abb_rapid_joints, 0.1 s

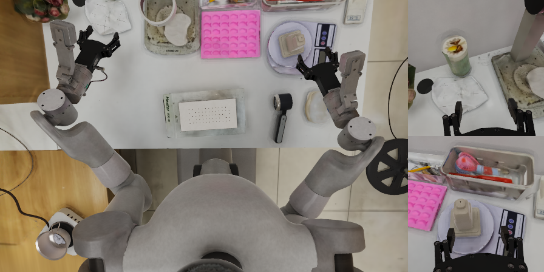R joints -21 2 25 -128 -15 46 49, 395 -285 135, 80 21 -57, 25 -97 1, 71. L joints 1 10 -23 -116 23 54 -58, 466 320 160, 78 -20 -59, -26 -97 -1, 71. Camera 304 -2 863, -19 5 -98, -2 -100 -5
T_ROB_R: MoveAbsJ [-21.1,1.7,25.1,-128.3,-15.4,45.9,48.7], vmax, fine, tool0;
T_ROB_R: g_MoveTo 70.6;
T_ROB_L: MoveAbsJ [1.3,10.0,-23.3,-115.6,22.9,53.8,-57.5], vmax, fine, tool0;
T_ROB_L: g_MoveTo 70.6;

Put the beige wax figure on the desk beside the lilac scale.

T_ROB_R: MoveAbsJ [-24.6,0.0,21.2,-129.2,-13.7,44.1,43.4], vmax, fine, tool0;
